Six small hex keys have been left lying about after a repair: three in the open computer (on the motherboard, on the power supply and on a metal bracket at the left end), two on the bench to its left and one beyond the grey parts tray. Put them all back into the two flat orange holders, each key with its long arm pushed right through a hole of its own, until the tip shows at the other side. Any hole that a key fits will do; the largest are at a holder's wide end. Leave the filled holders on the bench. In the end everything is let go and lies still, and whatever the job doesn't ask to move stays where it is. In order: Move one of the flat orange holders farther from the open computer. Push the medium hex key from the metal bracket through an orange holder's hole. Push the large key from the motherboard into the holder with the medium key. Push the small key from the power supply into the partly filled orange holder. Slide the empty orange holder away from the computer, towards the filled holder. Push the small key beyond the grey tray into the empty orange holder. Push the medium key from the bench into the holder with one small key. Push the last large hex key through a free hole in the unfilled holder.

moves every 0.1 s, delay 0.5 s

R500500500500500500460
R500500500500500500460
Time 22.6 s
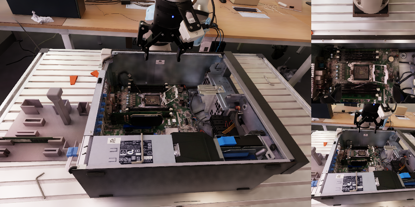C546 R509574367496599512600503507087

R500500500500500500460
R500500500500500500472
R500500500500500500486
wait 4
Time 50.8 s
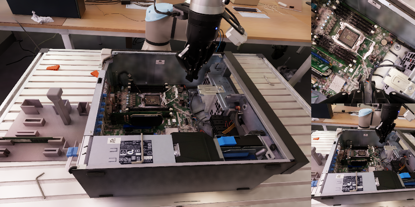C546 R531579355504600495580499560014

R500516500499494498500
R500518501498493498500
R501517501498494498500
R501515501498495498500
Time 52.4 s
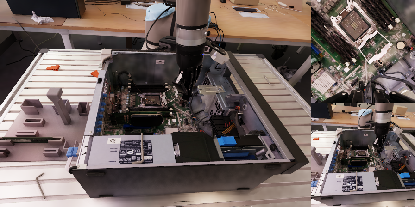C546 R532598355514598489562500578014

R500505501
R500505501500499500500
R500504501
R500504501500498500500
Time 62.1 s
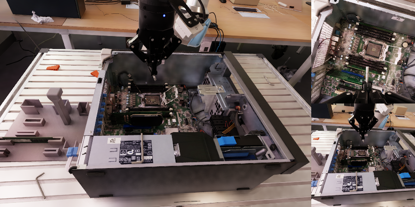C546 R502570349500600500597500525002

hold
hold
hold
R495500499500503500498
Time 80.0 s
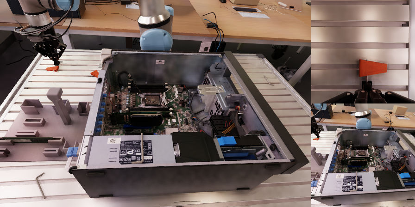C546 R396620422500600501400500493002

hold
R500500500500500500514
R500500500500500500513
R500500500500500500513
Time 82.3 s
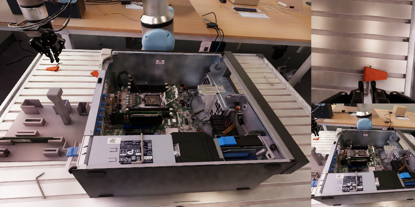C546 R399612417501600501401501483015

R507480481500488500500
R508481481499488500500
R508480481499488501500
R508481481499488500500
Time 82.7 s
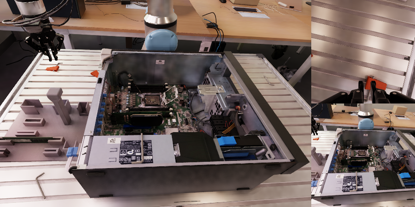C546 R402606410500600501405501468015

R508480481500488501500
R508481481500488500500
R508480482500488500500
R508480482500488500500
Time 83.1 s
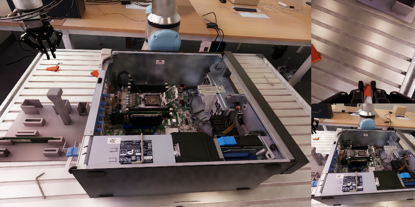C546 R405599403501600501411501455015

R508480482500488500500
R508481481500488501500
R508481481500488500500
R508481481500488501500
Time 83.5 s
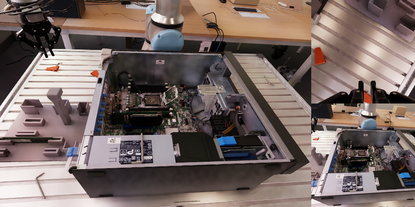C546 R408593397500600500419500442015

R508480482500488500500
R508480482500487500500
R508480482500487500500
R508481481499488500500
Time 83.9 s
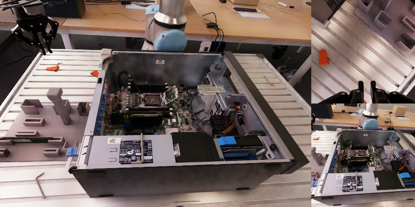C546 R411586390500600500428501430015

R508481481499488500500
R508481481499488500500
R509480481500488501500
R506487488500493501500
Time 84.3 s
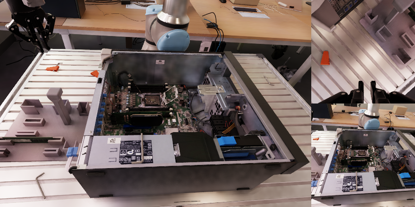C546 R414579384501600501440501420015

R502493495500497500500
hold
hold
hold
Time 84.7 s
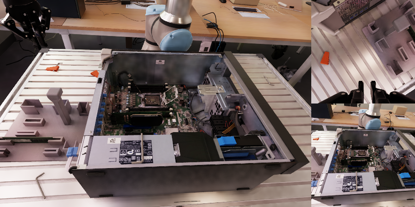C546 R417573377501600500452500412015

hold
R504500494500497500500
R518500480500488500500
R539500461500475500500
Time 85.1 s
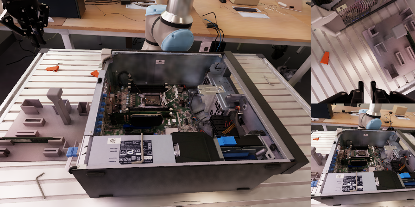C546 R418570375500600500456500410015

R560500446500462500500
R580500439500453500500
R595501438500448500500
R606501444500445500500
R609501454500445500500
R605500466500449500500
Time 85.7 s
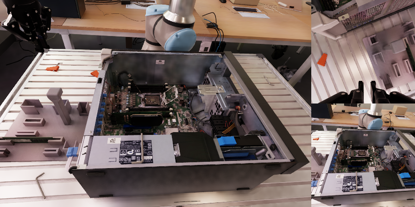C546 R426570366500600500474500403015

R594500478500455500500
R575500488500465500500
R548500495500477500500
R522500499500490500500
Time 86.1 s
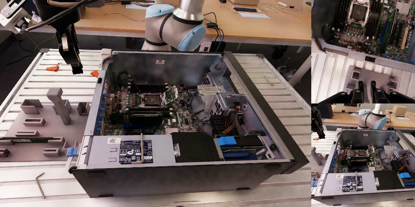C546 R459570344500600500538500407015

R505501501
hold
hold
hold
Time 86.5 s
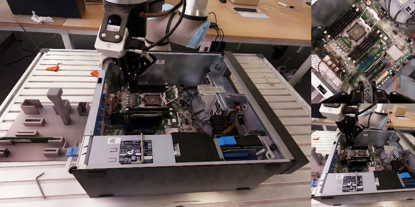C546 R491570336500600500579500439015

hold
R507508498500496501500
R526529493500484501500
R552556489501469502500
R573576493501458502500
R581579502501456502500
R573570511501460502500
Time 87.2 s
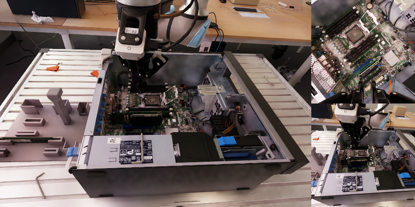C546 R494571336500600500583500444015

R551547512501472502500
R524523508500486501500
R506506503500497500500
hold
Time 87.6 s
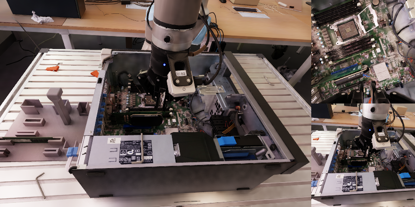C546 R512590333498600500598502478015

hold
hold
hold
R499508508
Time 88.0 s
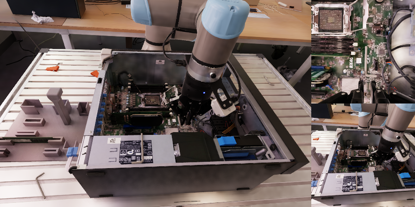C546 R529605336496600500599504509015

R496522525
R495528534
R497518524
R500505507
R500500500
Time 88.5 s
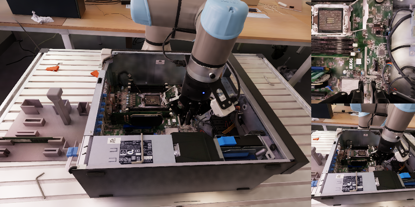C546 R529606336497600500600503509015

hold
hold
R500502500
R500503500
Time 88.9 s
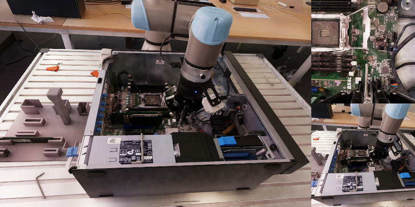C546 R528613345497600500600503509015

R500504500
R500504501
R500504501
R500504501
R500504501
R500504501
R500504501
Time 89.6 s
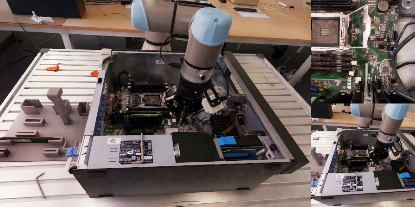C546 R528613344497600500600504509015

R500504501
R500504501
R500504500
R500504500
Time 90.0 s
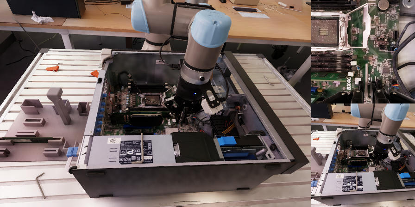C546 R528614345497600500600504509015

R500503501
hold
hold
hold
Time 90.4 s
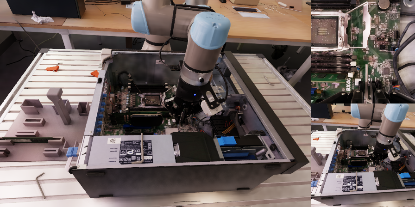C546 R528615345497600500600504509015

hold
hold
R500501500
hold
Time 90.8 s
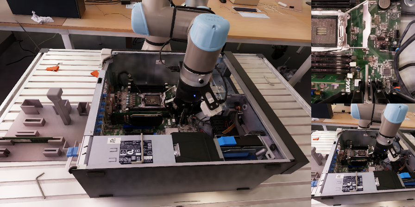C546 R528616345497600500600503509015

hold
hold
hold
hold
R500501500
hold
hold
hold
hold
R500501500
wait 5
R500499500
R500498500
hold
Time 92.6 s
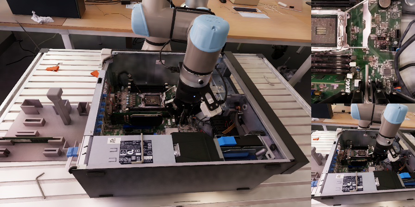C546 R528617345497600500600503509015

R500499500
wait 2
R500500499500500500485
R500500499500500500485
R500500499500500500486
hold
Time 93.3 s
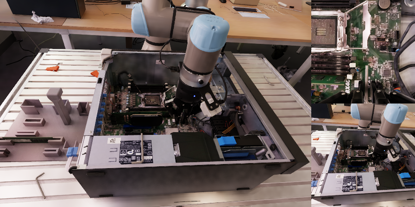C546 R528617345497600500600503509015

hold
hold
hold
hold
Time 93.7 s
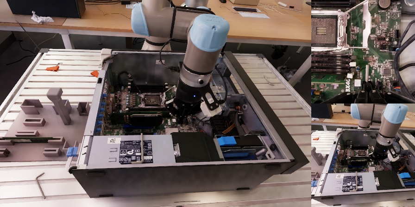C546 R528616345497600500600503509002

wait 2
R500494501
R501488501
R501467500500497500498
R500451499500493499498
R500438499500490499498
R500439499500490498498
R500439499500490499498
R500439499499490498498
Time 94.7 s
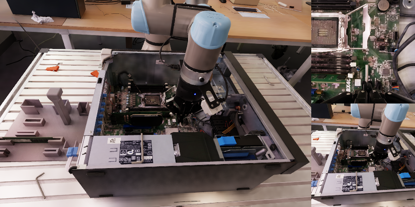C546 R528614345497600500600503509003

R500439500499489499498
R500439500500490498498
R500461500500493499498
R499482499
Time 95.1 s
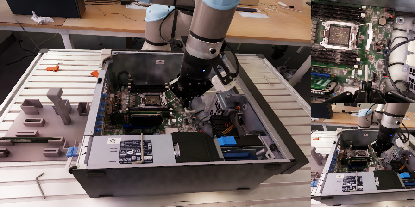C546 R528591345499600501598501522003

hold
hold
hold
hold
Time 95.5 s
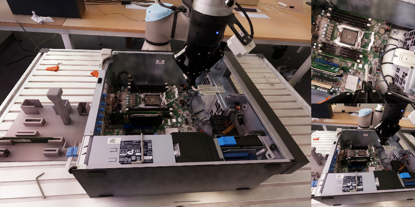C546 R528572345500600500595500532003

R494500498
R476500493500502501498
R450500488500504501498
R423500484500507500498
R401499487500508500498
R385499495500509500498
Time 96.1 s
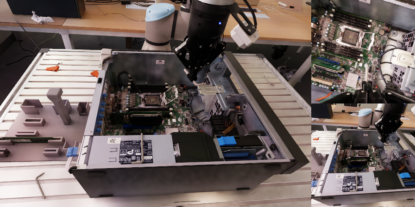C546 R528570344500600500594500534003

R375499507500509500498
R373500520500510500498
R377500532500510500498
R389500540500509500498
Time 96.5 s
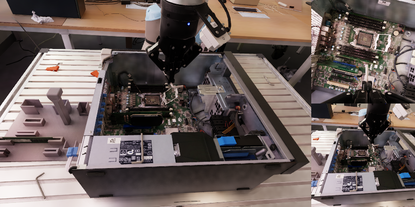C546 R509570341500600500596500528003

R407500543500507500498
R430501538500505500498
R456501527500504500498
R480500512
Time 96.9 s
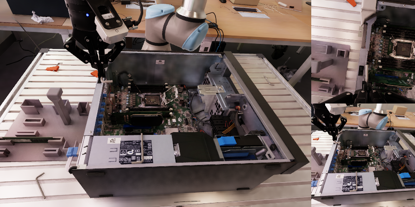C546 R459570346500600500599500515003

R495499503
hold
hold
hold
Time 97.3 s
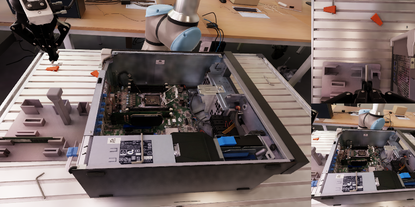C546 R434570359500600500600500508003

R494507503
R476525512
R454551528
R440574545
R439586560
R446587569
R459580570500501500498
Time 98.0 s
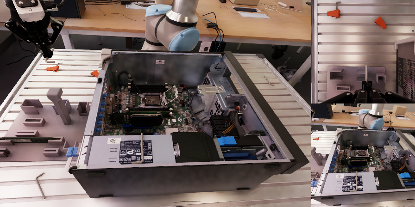C546 R429572361500600500600500507003

R473565561
R487542541
R496519519
R500505505
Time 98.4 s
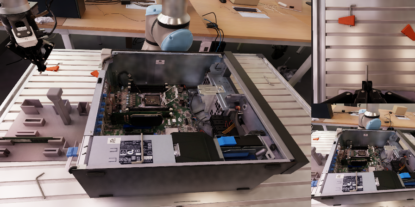C546 R409597378500600500600500507003

hold
hold
hold
hold
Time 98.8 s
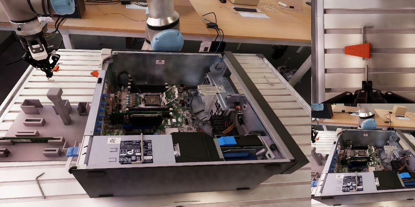C546 R400617397500600500600500506003

hold
hold
R500503501
R500507502
R501509502
R501505501
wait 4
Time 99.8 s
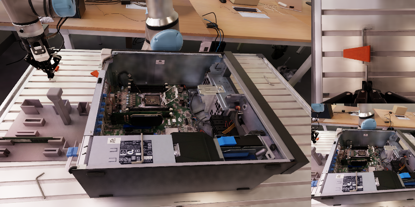C546 R400619398500600500600500506003

R500500500500500500514
R499500500500500500509
R499500499500500500509
R500501498
R500501497
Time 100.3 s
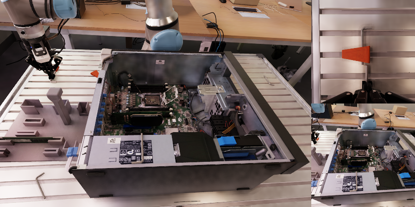C546 R400620398500600500600500506003

R500501496
R500501497
R500501497
R500501497
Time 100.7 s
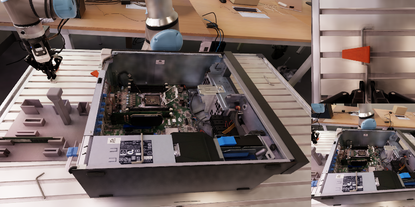C546 R400620398500600500600500506012

R500500496
R499500496
R500500497
R500501497
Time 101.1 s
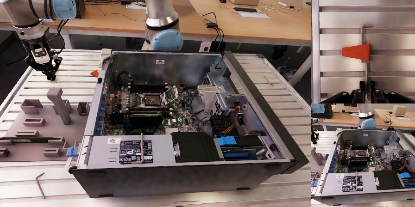C546 R400621397500600500600500506011

R500501498
hold
hold
hold
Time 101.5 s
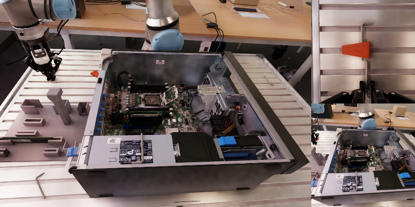C546 R400621396500600500600500506011

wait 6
R500501500
hold
hold
hold
hold
hold
R501501500
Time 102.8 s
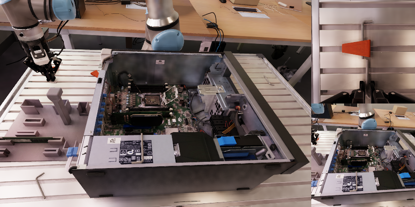C546 R400621395500600500600500506011

R500502500
hold
hold
R500500500
R500500500
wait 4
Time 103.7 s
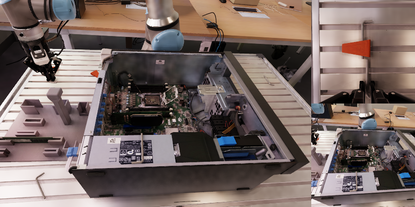C546 R400621395500600500600500506012

hold
R500501500
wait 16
R500500500500500500489
R500500500500500500489
R500500500500500500489
hold
hold
hold
hold
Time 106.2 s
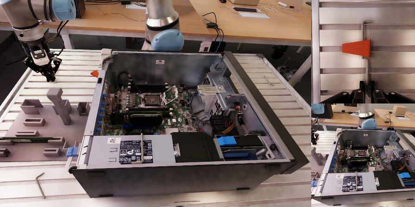C546 R400621395500600500600500506007

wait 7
R500498502
R500497505
R500497505
R499498502
hold
hold
hold
hold
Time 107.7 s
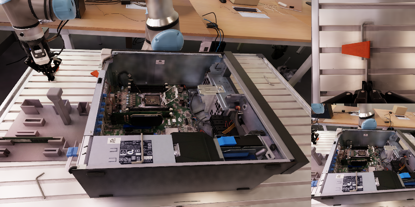C546 R401621396500600500600500506003

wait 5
R500500501
R500500502
R500500503
R500500504
R501501504
R501501503
R501501502
hold
hold
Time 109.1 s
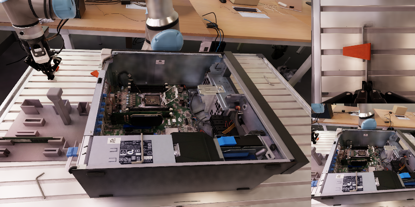C546 R400620397500600500600500506003

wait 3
R500500503
R499500506
R499500508
R499500507
R500500506
R500500505
R500500504
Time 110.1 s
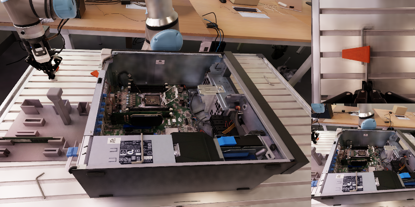C546 R400620398500600500600500506003

R499500504
R499500504
R499500504
R500500503
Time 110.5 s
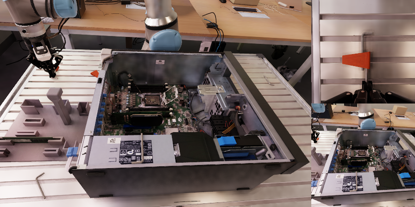C546 R400620401500600500600500506003

R500500503
R500500503
R500500503
R500500503
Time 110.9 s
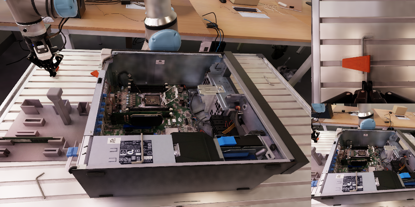C546 R400620402500600500600500506003

R500500503
R499500503
R499500503
R499500503
